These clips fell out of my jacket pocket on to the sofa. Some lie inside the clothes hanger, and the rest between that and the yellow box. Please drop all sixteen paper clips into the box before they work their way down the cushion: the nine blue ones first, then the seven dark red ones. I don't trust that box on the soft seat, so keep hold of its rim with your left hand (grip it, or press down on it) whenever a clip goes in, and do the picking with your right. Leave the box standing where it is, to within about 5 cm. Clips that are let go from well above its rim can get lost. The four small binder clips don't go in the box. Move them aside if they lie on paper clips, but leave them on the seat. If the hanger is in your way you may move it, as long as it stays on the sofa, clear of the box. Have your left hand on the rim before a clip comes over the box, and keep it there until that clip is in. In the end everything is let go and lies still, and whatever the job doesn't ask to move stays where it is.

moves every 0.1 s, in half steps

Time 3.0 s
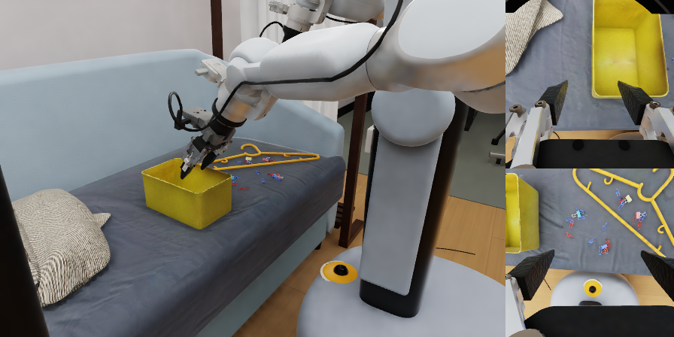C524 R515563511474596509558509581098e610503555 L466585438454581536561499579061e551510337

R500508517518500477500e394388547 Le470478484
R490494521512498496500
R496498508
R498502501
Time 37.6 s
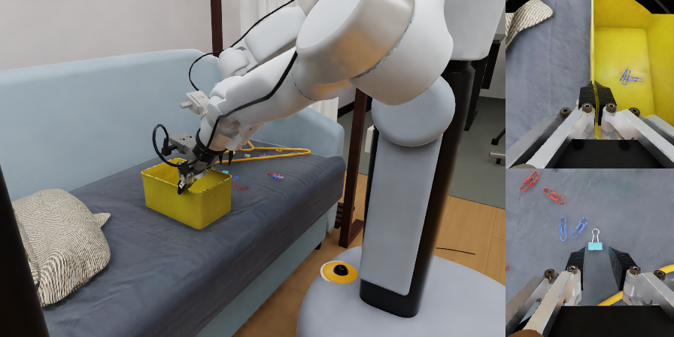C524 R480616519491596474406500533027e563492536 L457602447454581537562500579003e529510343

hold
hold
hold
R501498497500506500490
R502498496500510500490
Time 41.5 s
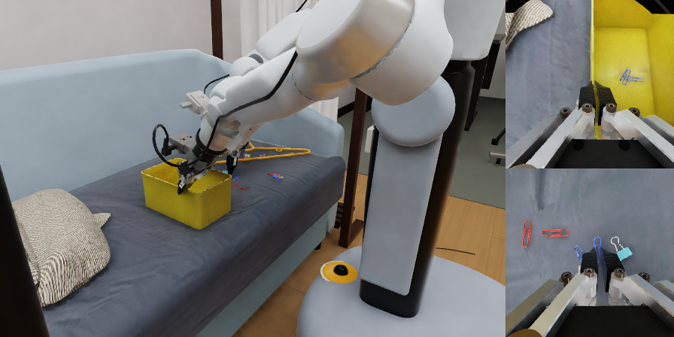C524 R484620512484598488439500579006e567492541 L457602447454581537562500579003e529510343

R497458499
R496468498
R498484497e492478506
R496492498e490482502
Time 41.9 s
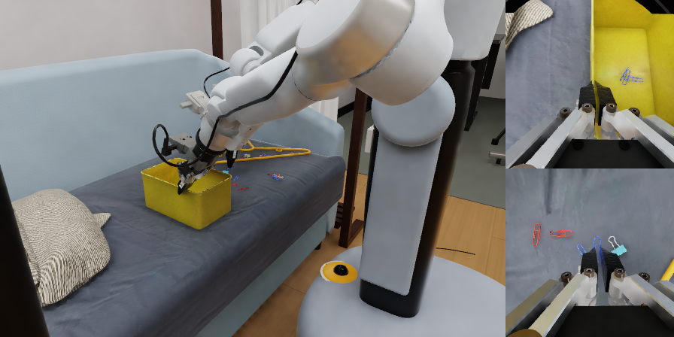C524 R484615512484598487439501579006e567488544 L457602447454581537562500579003e529510343

R497498502
hold
hold
hold
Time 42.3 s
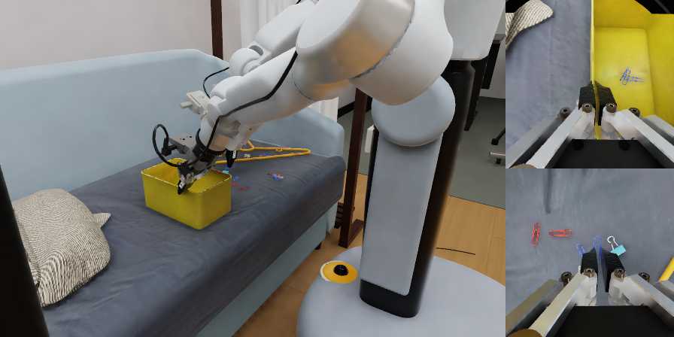C524 R484615512484598487439500579006e567488544 L457602447454581537562500579003e529510343

hold
hold
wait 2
R498488494
R496478488499500503494
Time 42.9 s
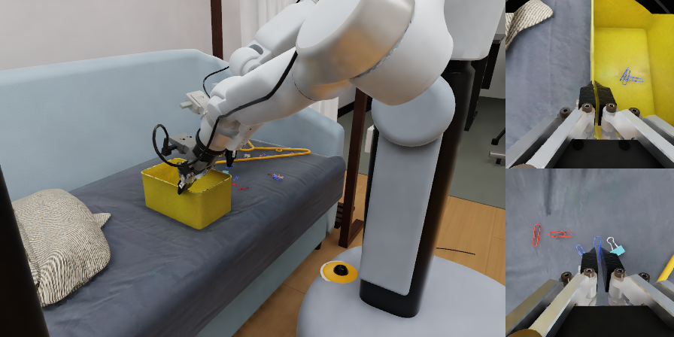C524 R483613511483598487439500579006e567486544 L457602447454581537562500579003e529510343

R489450471497500507494
R483428458497500509494
R474406442496498512494e498448526
R473396433495498513494e490432521
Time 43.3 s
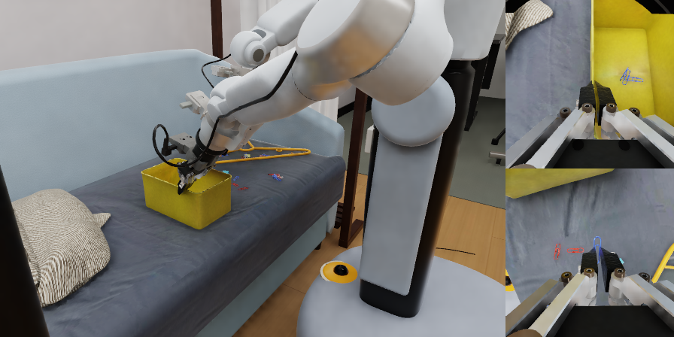C524 R480599502476596485440498580006e568481548 L457602447454581537562500579003e529510343

R472400425496496515494
R473410416497496517494
R475440393496498515494e475482485
R471462381495496513494
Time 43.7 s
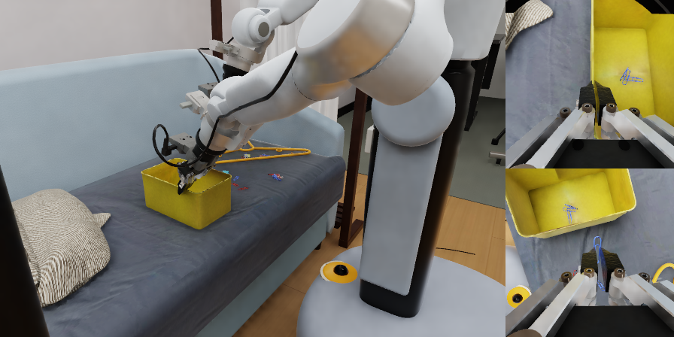C524 R473584485466593484440492580006e564474547 L457602447454581537562500579003e529510343

R475498386495496513494
R475522401495498513494
R484552431494498509494e471530455
R484566460496498508494e477528460
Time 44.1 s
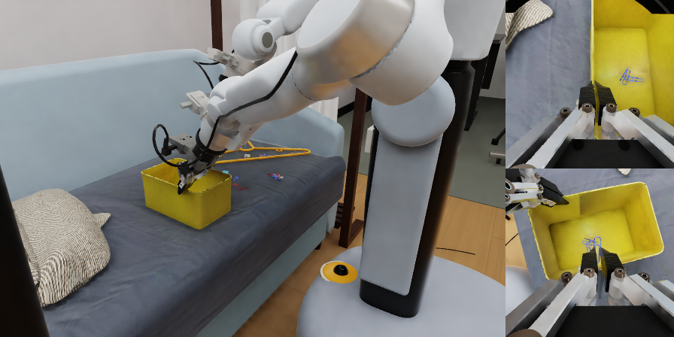C524 R467589468457588479440490579006e559481539 L457602447454581537562500579003e529510343

R487578492500500507494
R489582491499500506494
R497564492499500503494
R498544494
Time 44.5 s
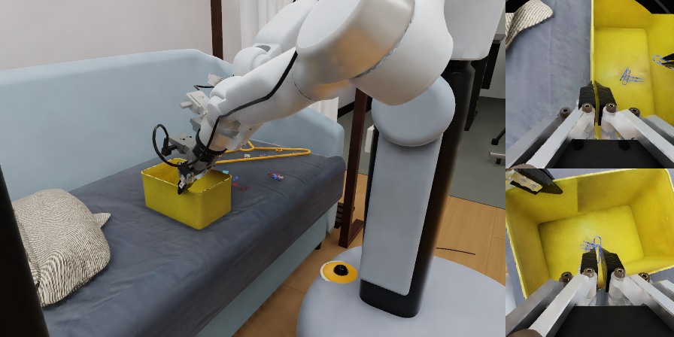C524 R465602466454586479440487579006e557487533 L457602447454581537562500579003e529510343

R499522496498500501514
R502510499498500501512e509518499
R503504501500500500509e509512503
R504504499
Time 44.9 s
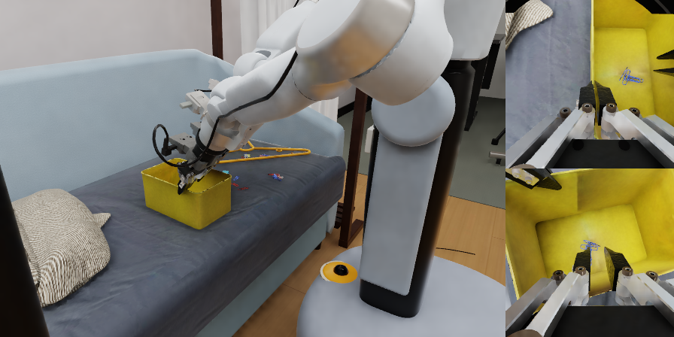C524 R465604466453586479440487579017e558490533 L457602447454581537562500579003e529510343

hold
hold
hold
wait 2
R504486502501496497500
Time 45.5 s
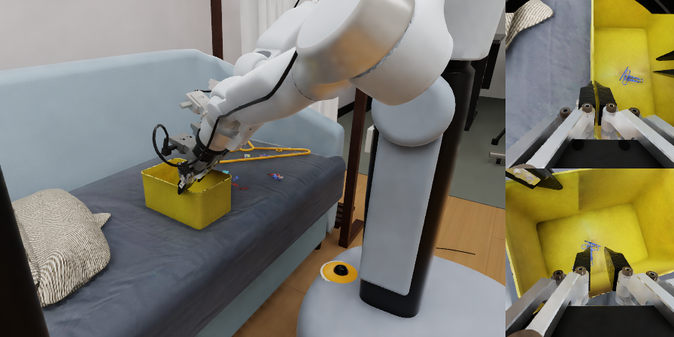C524 R465604466454586478440488579017e558489533 L457602447454581537562500579003e529510343

R505474504502494496500
R511444519509484492500
R524426532513476484500
R529452573514474485500
